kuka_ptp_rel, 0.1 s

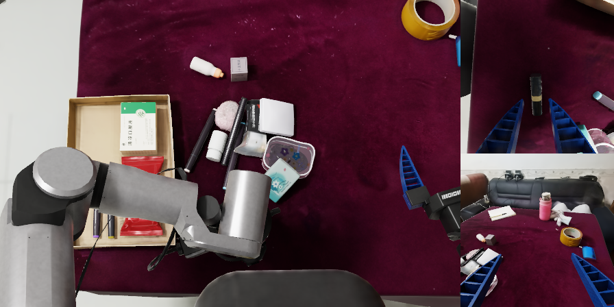R joints 28 -8 -31 -131 98 -50 33, 343 -322 246, 94 24 -26, 25 -97 -1, 102. L joints -72 25 -90 -104 -119 -74 61, 227 -8 41, 0 -1 -100, 94 34 0, 36. Camera 127 18 1151, 23 -1 -97, -2 -100 0

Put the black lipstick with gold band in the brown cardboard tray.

L: PTP_REL {A1 -1.28, A2 -0.16, A3 -1.42, A4 0.34, A5 0.58, A6 1.25, A7 -0.59}
L: GRIP(36.3)
